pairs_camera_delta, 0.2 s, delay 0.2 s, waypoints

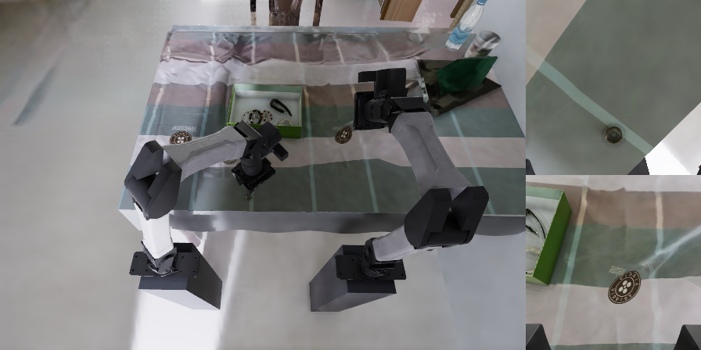R 292 -149 858, -6 -22 97, 100 -7 4, 30. L -57 41 900, 8 43 90, 63 68 -38, 43. Camera 886, 0 -49 -87

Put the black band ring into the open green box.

R: position x=+1 y=+0 z=+1 rotation rx=+0.1 ry=+0.0 rz=-0.1 grip=+1 | L: position x=+0 y=+16 z=+28 rotation rx=+0.7 ry=+0.3 rz=-0.5 grip=+1
